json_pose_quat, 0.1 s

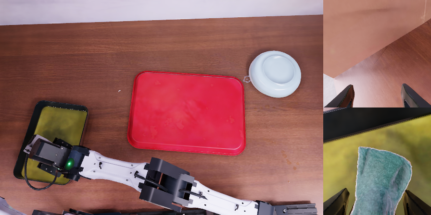R 220 387 22, 26 61 -75, 90 -44 -5, 53. L 118 606 191, 26 82 -52, 84 -45 -29, 47. Camera 29 28 902, 37 -1 -93, -4 -100 0
{"right": {"position": [0.220, 0.387, 0.022], "rotation": [0.205, -0.798, -0.489, -0.287], "gripper": 0.053}, "left": {"position": [0.118, 0.606, 0.191], "rotation": [0.354, -0.781, -0.384, -0.342], "gripper": 0.047}}

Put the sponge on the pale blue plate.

{"right": {"position": [0.220, 0.386, 0.020], "rotation": [0.205, -0.798, -0.489, -0.286], "gripper": 0.044}}
